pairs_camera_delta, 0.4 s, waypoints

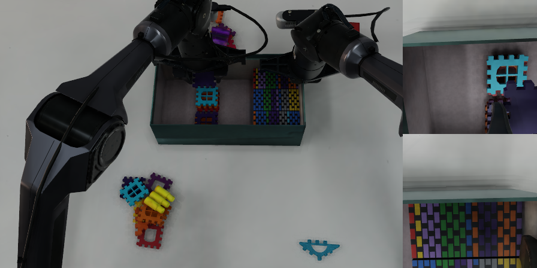R 195 -111 884, 9 17 98, 100 1 -10, 2. L 5 -112 872, 12 32 94, 99 0 -13, 47. Camera 856, -8 -40 -91

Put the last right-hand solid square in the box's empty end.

R: grip=-2 | L: position x=+7 y=+28 z=+65 rotation rx=-4.6 ry=-1.9 rz=+1.5 grip=-11
